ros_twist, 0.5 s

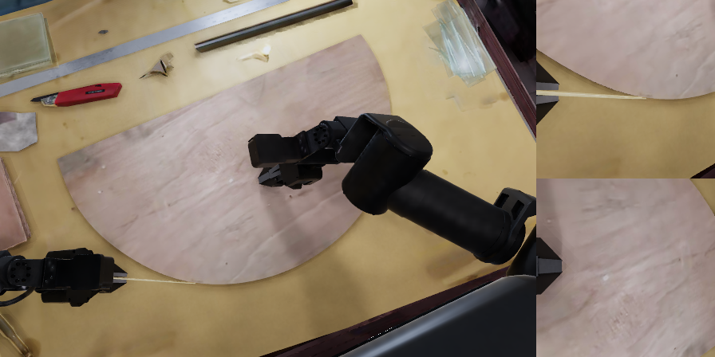R 363 -20 23, 11 55 -83, 99 -17 2, 0. L 285 295 55, -16 -40 -90, -94 35 1, 5. Camera 167 57 822, 24 -9 -97, -37 -93 0

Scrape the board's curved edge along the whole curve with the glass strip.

right_twist: {linear: {x: 0.000, y: 0.000, z: 0.000}, angular: {x: 0.00, y: 0.00, z: 0.00}}
right_gripper: {position: 0.000}
left_twist: {linear: {x: -0.094, y: -0.115, z: 0.001}, angular: {x: 0.04, y: 0.00, z: 0.35}}
left_gripper: {position: 0.000}
